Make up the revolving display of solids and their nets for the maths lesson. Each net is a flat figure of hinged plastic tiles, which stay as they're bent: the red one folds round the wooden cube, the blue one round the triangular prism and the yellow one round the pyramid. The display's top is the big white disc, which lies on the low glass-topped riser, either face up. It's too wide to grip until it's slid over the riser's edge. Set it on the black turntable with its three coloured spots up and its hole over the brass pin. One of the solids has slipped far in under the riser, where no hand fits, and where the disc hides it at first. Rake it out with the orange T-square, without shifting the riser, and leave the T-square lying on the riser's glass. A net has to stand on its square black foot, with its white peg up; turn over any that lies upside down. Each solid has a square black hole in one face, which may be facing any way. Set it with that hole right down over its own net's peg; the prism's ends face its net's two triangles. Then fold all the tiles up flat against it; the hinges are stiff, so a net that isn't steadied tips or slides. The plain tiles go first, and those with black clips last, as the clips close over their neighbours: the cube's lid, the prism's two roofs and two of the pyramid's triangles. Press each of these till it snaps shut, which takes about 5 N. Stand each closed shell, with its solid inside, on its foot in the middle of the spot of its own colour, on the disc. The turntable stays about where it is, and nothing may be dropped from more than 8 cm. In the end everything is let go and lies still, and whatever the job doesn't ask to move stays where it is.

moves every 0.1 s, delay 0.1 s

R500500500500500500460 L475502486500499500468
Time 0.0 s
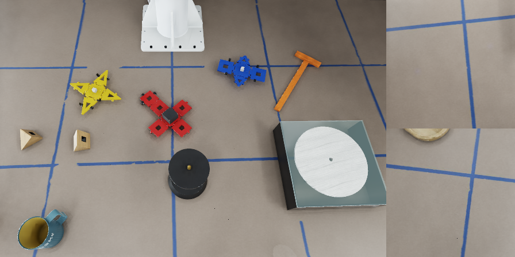C566 R298658331500600503401500483088 L703652368505600503400505507088

R500500500500500500460 L449504473499498501468
R500500500500500500460 L425505459499498501468
L409506451499497501490
R500500500500500500468 L400507447499497502482
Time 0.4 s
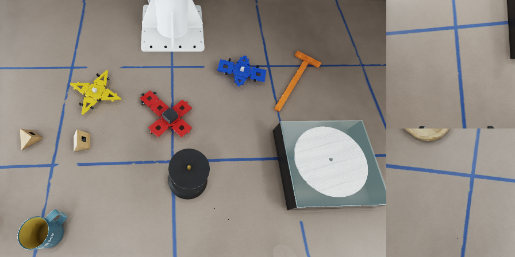C566 R298658331500600503401500483065 L694653363505600503400505505067

R500500500500500500483 L396507445499497502500
R500500500500500500492 L394507445499497502500
R500500500500500500492 L393507444498497502500
L393507444498497502500
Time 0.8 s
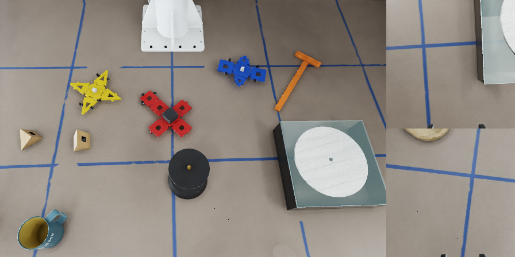C566 R298658331500600503401500483041 L670655350503600502400503503056

L393507444498497502500
L393508444499496502500
L394508445499496501500
L394508445499496501500
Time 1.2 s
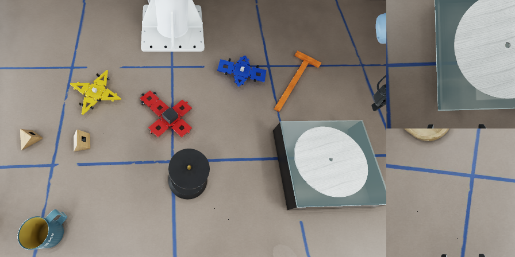C566 R298658331500600503401500483040 L644656336501600501400501500056

L394508445499496501500
L419506459499497501500
L445504472
L468502485
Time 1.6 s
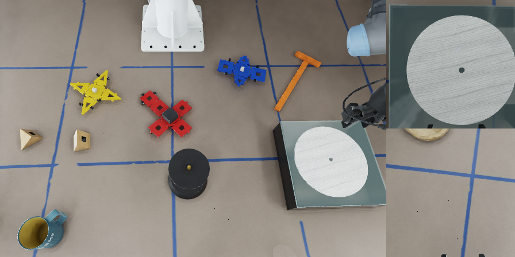C566 R298658331500600503401500483040 L621658323501600500400501497056

L484501492
L493501496
L497501498
hold
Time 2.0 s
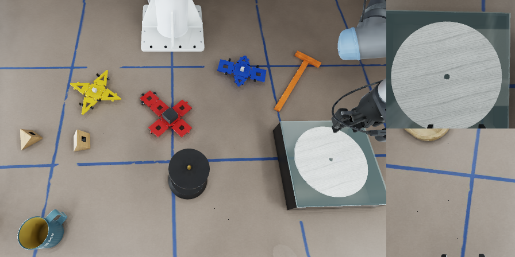C566 R298658331500600503401500483040 L615658321500600500400500496056

hold
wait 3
L503509478
L505518456
L507526435
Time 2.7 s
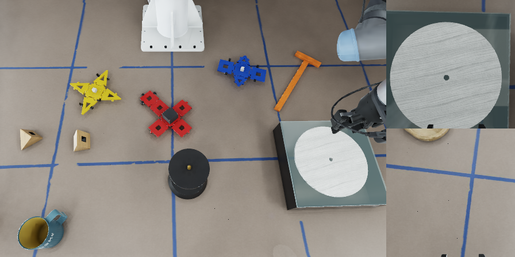C566 R298658331500600503401500483040 L615659319500600500400500496056

L508530421500501500500
L508533414
L509534410
L508534411
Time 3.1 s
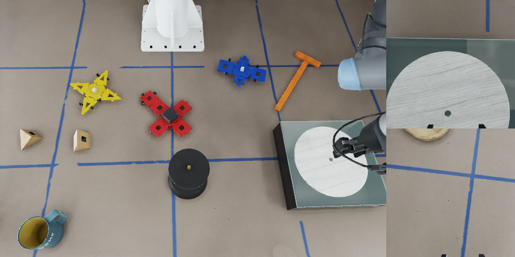C566 R298658331500600503401500483040 L616667302501600500400501497056

L508535413
L507541430
L505547446
L504540466
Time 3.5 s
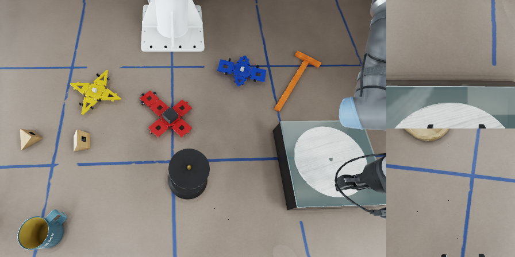C566 R298658331500600503401500483040 L618676281501600500400501497056

L502533480
L500524490
L499518495
L499511498
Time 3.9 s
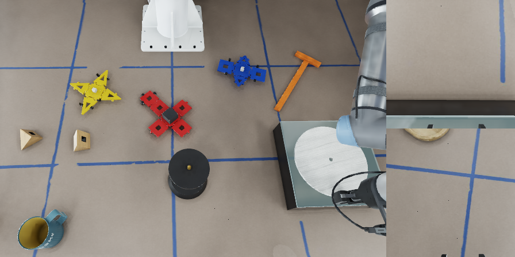C566 R298658331500600503401500483040 L619685275501600500400501497056

L499507499
L499504500
L499502500
hold
